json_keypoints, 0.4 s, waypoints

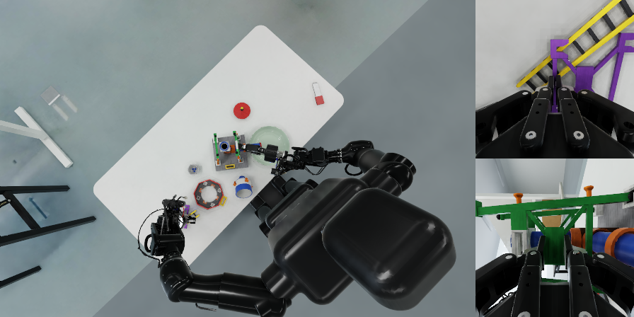R 389 -24 128, 83 55 -5, -3 -4 -100, 23. L 331 375 24, -6 -4 -100, 76 65 -7, 6. Camera 274 85 1173, 8 -6 -99, -69 -73 -1
{"right": {"points": [289.4, -90.5, 134.3, 389.7, -23.0, 149.9, 388.4, -24.9, 106.8]}, "left": {"points": [337.9, 379.9, 144.0, 340.8, 383.0, 23.4, 321.5, 366.5, 25.2]}}

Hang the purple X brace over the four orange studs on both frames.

{"right": {"points": [289.3, -90.5, 133.5, 389.2, -23.5, 137.9, 388.7, -24.3, 118.0]}, "left": {"points": [336.4, 375.9, 168.2, 338.1, 377.6, 47.8, 322.9, 364.7, 49.1]}}
